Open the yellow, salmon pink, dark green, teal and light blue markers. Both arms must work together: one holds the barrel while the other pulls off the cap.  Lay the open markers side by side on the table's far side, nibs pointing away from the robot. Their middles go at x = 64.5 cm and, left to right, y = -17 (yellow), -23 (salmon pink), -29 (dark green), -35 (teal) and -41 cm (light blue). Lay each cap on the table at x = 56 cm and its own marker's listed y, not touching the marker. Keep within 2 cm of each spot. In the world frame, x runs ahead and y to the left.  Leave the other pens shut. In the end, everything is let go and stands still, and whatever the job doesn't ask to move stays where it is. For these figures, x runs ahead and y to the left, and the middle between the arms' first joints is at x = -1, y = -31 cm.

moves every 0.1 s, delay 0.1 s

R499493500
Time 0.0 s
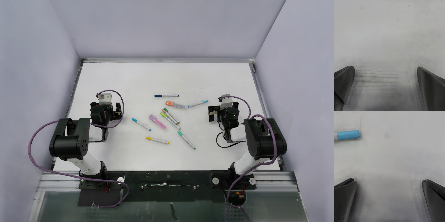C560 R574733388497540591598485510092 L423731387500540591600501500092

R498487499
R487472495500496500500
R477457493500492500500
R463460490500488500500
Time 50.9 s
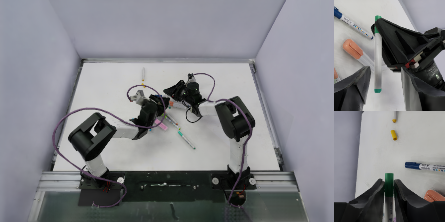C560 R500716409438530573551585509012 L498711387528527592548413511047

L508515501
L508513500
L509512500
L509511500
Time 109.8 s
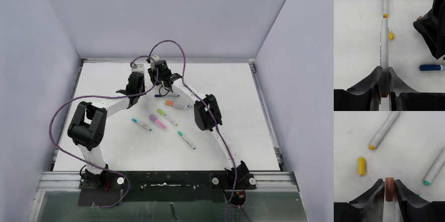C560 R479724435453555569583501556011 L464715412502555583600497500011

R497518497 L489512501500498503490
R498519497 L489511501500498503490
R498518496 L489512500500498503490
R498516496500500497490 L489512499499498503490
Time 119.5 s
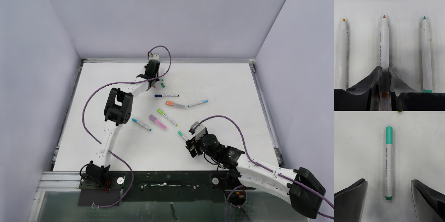C560 R530727338448555565577497564060 L479735450499556583600501501011

L499502501
hold
hold
hold
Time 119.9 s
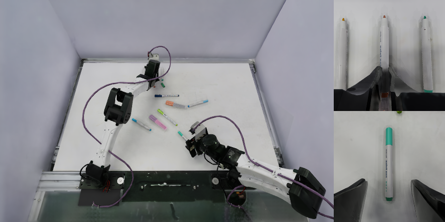C560 R530727338448555566577498563060 L479735450499556583600501501011

hold
hold
hold
hold
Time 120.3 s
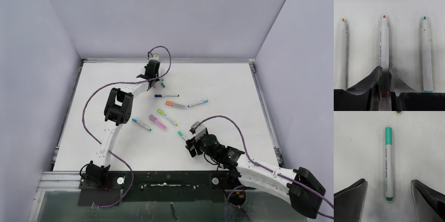C560 R530727338448555566578498563060 L479735451499556583600500501011

hold
hold
hold
hold
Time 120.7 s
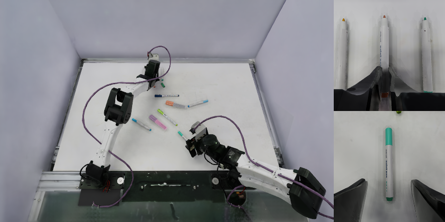C560 R530727338448554566578498563060 L479735451499555583600500502011

R500503500500499499472 L499501500500500500530
R500505500500499499472 L500501500500500500530
R500512500500498499479 L500499500500500500527
R500519500 L500497499
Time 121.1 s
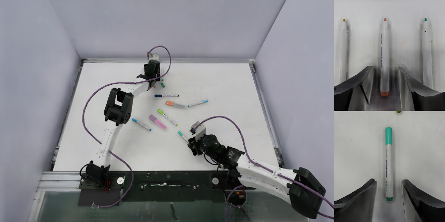C560 R530727338448554566578498563033 L479735451498555583600500502039

R500520500 L500484500502501499500
R498516501 L501471500504501499500
R495507503503498502500 L501456501506501498500
R494504504503498503500 L501442502509501497500
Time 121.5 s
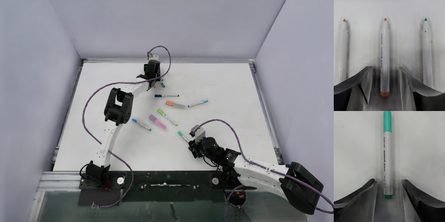C560 R532735337449557565578498563032 L479735451498555583600500502040

R495502504503498502500 L501433502510501497500
R498506501 L501428503511501496500
R500511499500498499500 L501428504511501496500
R502514497498498498500 L501442502509501497500
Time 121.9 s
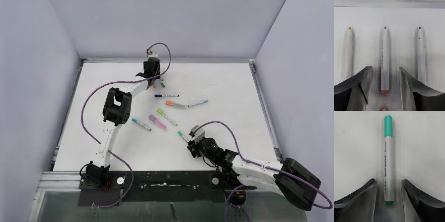C560 R530735338447553566578498563032 L479728451499552586600498502040

R505518495497498496500 L500455501507501498500
R507519493496498495500 L500462501506501499500
R508520491495498495500 L500463500506501499500
R509520491494498494468 L500463500506501499500
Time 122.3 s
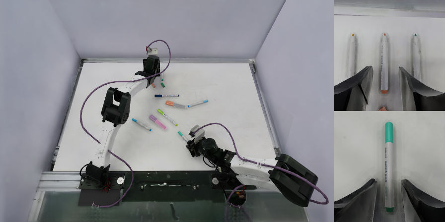C560 R529735340446550568578499563032 L479724452500550587600497502040

R510520490494498493468 L500463500506501499500
R510520490493498493479 L500463500506501499500
R509520489493498493490 L500463500506501499500
R509520489493498493490 L500465501505501499500
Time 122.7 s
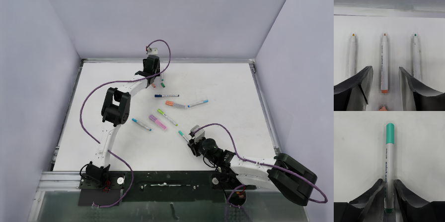C560 R529735340446549569578498563011 L479723452500550587600497502040

R509520489493498493490 L500471501505501499500
R509520489493498493490 L501484501
R509520489492498493490 L500496501
R509519488492498493490 L500502500
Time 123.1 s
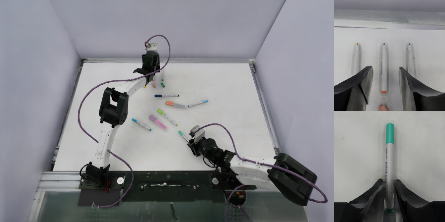C560 R529735340446549569578498563011 L479714452501545589600495502040

R509517488493498493490 L500502500
R509503489493498493490 L500503500
R509490489493498493490 L500503500
R507476490493498494490 L500503500
R503464493494498495490 L500503500
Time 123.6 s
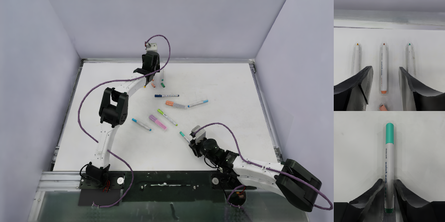C560 R531733339447551568578497563011 L479714452501545589600495502040

R503464493493498495490 L500502500
R504471495492499496490 L500502500
R504477498491500497490 L500502500
R499485509489502503490 L501502495499500497507
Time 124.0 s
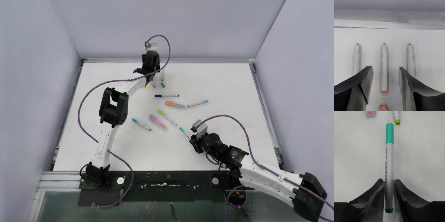C560 R530720339446551567577498564011 L479714452501545589600496501040

R494489519489505510490 L502501491499499494507
R487491529488506517490 L505499480500498487505
R480488534488506522490 L509490473502498480500
R473478540490507527490 L514483466504497473500
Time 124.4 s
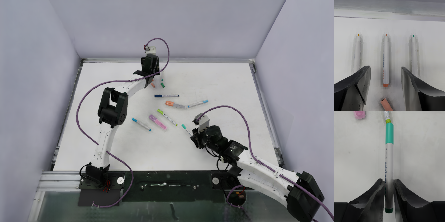C560 R532721344450558565582508556011 L478718447500548588600493504046

R469468545493507531490 L519477466505497469500
R467466547495508532490 L521477466506497466500
R469467548495508532490 L523481465505498465500
R470468548495508531490 L522485464504498465500
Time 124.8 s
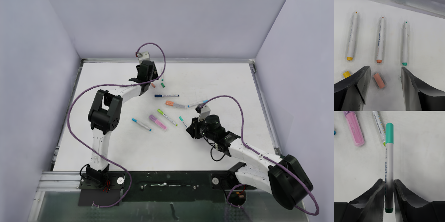C560 R527721355446554564584532543011 L478715435506546589595471509046

R471467550495509531490 L522486464504498465500
R472466550495509531490 L522485464504498465500
R474467550494509531490 L521484464504498465500
R476468550494510531490 L520483465504497465500
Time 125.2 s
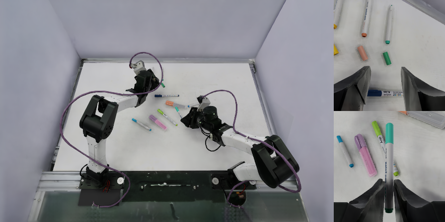C560 R521719368442547566578556529011 L482713421515542590583445512046

R478470549494510530490 L519484466503497465500
R483473537497507523490 L517486477503498473500
R485474534498506521490 L516488481502499476500
R487475532498505519490 L515489484502499479500
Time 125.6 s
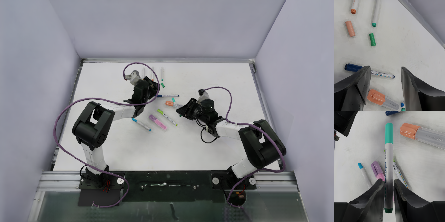C560 R516716379440540569566574515011 L485711411521535591565426513046

R488478530499504517490 L512494484501500482500
R491485526499503514490 L514497489501500486500
R494489520500502511490 L517499495501501489500
R495489517501501509490 L515501498501501492500
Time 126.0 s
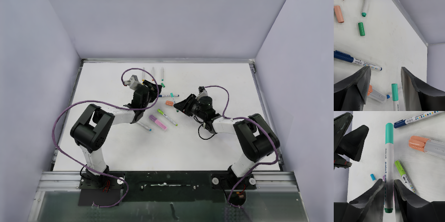C560 R513715385439535571557582508011 L488709406525530592554417513046

R497491514502500506490 L512506500500500495500
R497491512503500505490 L510512502498500497500
R498493511504499504490 L510516502
R498495511504499503490 L510519504497499500500
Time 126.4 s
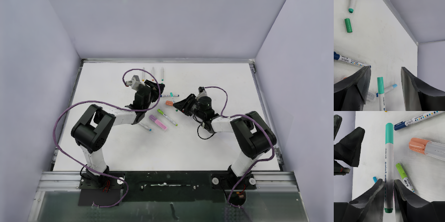C560 R512716386439534572554584506011 L492706405528526593549414510046

R499497509503499503490 L511520505
R500498508503499502490 L512519506
R500497507503499502490 L510514507
R500497507502499502490 L508509507
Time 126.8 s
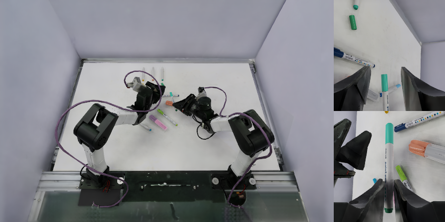C560 R512717387439532572553585507011 L493710405526528592550414512046

R501497506 L507506507
R501497505 L506506507
R501497505 L505507507
R501497505 L506507507
R501497505 L506507507
R501497505 L506507507
R501497505 L506508507
R501497505 L506508506
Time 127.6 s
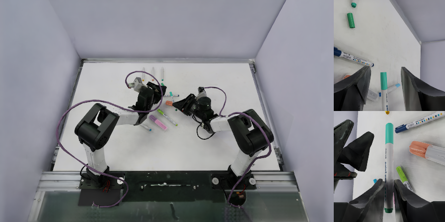C560 R512716387439531573552585507011 L494710405527528592550414511046

R501497505 L505508505
R499497504 L503506503
R498495503 L503505503
R497494503 L503505503
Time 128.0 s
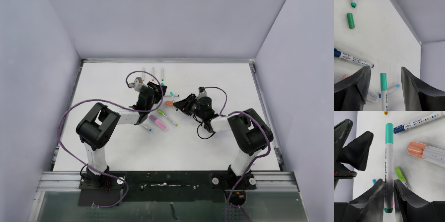C560 R513717388439532572552585507011 L494710406526528592550414512046

R498494503 L503505503
R498494503 L504505503
R498494503 L504505503
R498494503 L503505503
R498494503 L503504502
R498494504 L503504502
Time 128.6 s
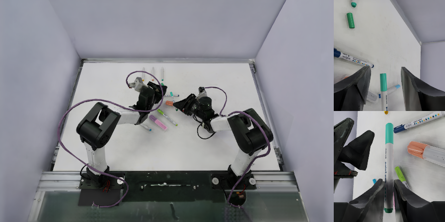C560 R513717388438531572552585507011 L495711406526528592550414512046

R498494503 L503504502
R498496503 L502504503
R499498501 L502504503
R499498501 L502504503
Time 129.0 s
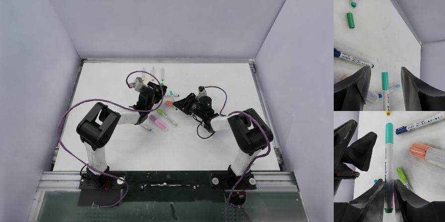C560 R512716388438531572551585508011 L495711406526528592550414512046

R499498501 L503504502
R499498501 L503504502
R499498501 L502504502
R499498501 L502503501
R499498501 L502502501
L502502501
L502502501
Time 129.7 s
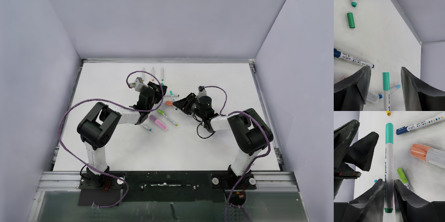C560 R512716389438530572551585508011 L495711406526528592550414512046

L502502501
L502502501
L501502501
L501502501
hold
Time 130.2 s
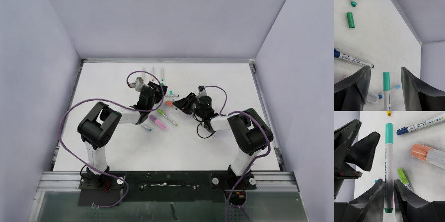C560 R512716389438530572551586508011 L495711407527529592549414512046

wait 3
L503502499
L505503498499500499500
L512506497497499499500
L516507498497498499500
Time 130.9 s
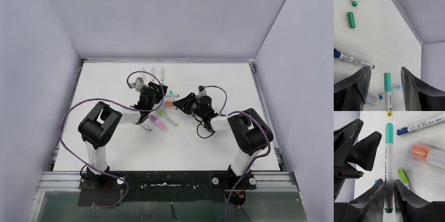C560 R512716389438530572551586508011 L496712407526529592549414513046

L515507498497498500500
L511512498496498501500
L505515499496498502500
L503515502496498502500
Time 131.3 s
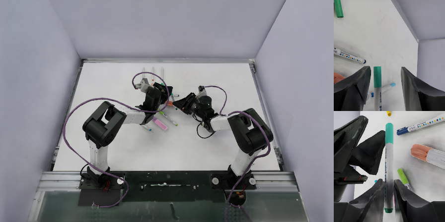C560 R512716389438530572551586508011 L502712406527528592547413513046

L504514501497498502500
L504511500497499502500
L504510499497499502500
L504510500497499502500
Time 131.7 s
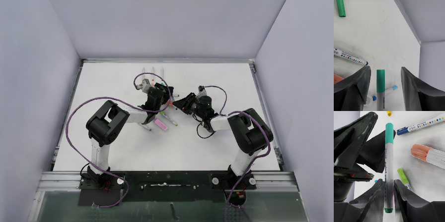C560 R512716389438530572551586508011 L504714407526529592547413515046

L504510500498500502500
L502511499497500502500
L499510498497500502500
L499506498
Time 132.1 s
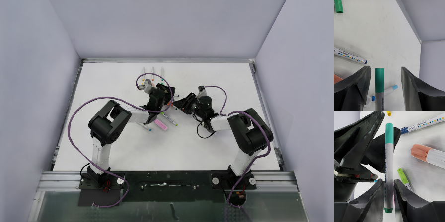C560 R512716389438530572551586508011 L506716407526530592547413515046

L498505499
L498505499
L498505499
L498506499
L498506499
L498506499
L497506499498499502500
L497506498
L497506499
L498506498
L498506498
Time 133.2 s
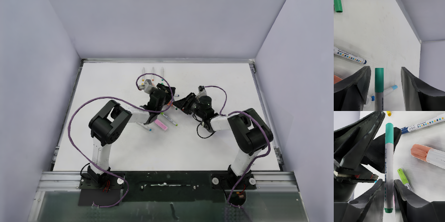C560 R512716389438530572551586508011 L506716407526530592547413515046

L498506498
L498506498
L498506498
L498506498
L499504499
L499503499
L499502499
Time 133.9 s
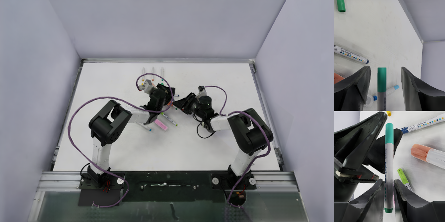C560 R512716389438530572551586508011 L506716407525531592548414516046

L500502499
hold
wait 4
L499501500500500500460
L499501500500500500460
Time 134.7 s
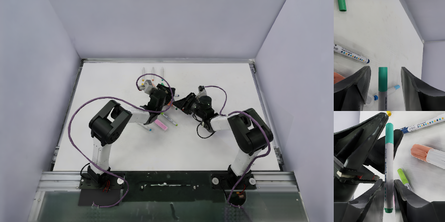C560 R512716389438530572551585509011 L506717407525531592548414516040

L499501500500500500466
L500500500500501500489
L500500500500501500489
L500500500500501500489
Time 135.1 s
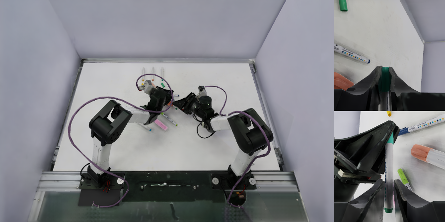C560 R512716389438530572551585509011 L506717407525532592548414517011

L499500504
L498500508
L495501521
L491501534
L486501545
R495500494499496500490 L476502553
R490501488498493501490 L470503547500494502490
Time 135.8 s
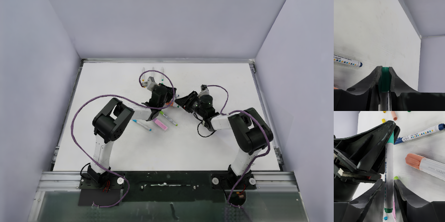C560 R516716393444530577553585506011 L511717412533531589547413513011

R486502481497490501490 L461504548500491503490
R481504475497487502490 L452507550500488505490
R480504474497486501490 L451507549501488508490
R486504479497490500490 L463506534501494510490
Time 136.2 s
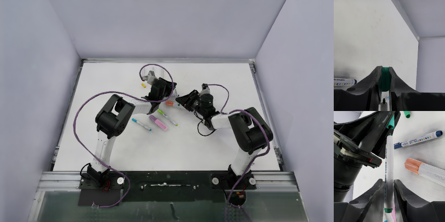C560 R515715393443529577552585507011 L507717423532531590546412514011

R497504489499497494490 L493502511502505515490
R502504494499500490490 L511496502504513518490
R506502499501502482490 L514495502505516522490
R509496504503504478490 L513498502505518524490
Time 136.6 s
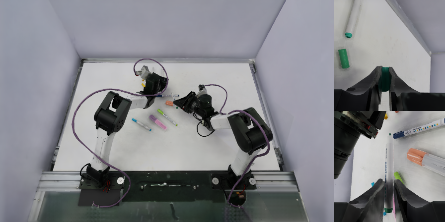C560 R513717391440533573555583508011 L500718430526533591556418513011

R511491508505505474490 L513501502504519526490
R514494508505506471490 L511503502503520526490
R517500507504507469490 L510503502503520527490
R519504506503508468490 L509503501504521526490
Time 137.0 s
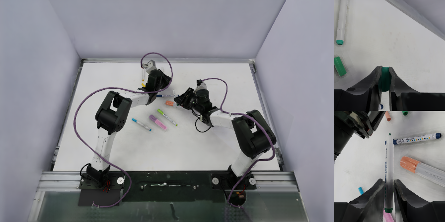C560 R514714394449540576571569511011 L503718431532535588574432500011

R521503506503508468490 L508503501504520527490
R522500507503508468490 L508504502504520526490
R522498507504508468490 L507504502503520527490
R522498507504509467490 L508503502503520526490
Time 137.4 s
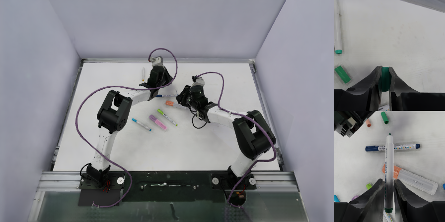C560 R517714397465548580588547510011 L506718433537540583586451485011

R523501506504509467490 L507503501503521527490
R523504506503509466490 L508503500503521526490
R524510505501509468490 L508505499503521526490
R524512504500509470490 L509505498503521526490
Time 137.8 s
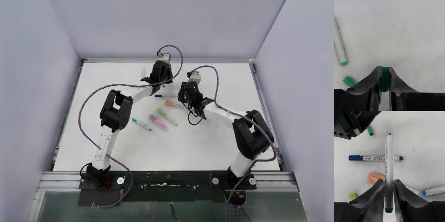C560 R520710401482549585597522508011 L507717435540546579591473469011

R520515501500507477490 L509508497502519524490
R517516499500506482490 L508509497502517521490
R513517497499505488490 L505515496501513515490
R510518497499504492490 L504520495500510510490
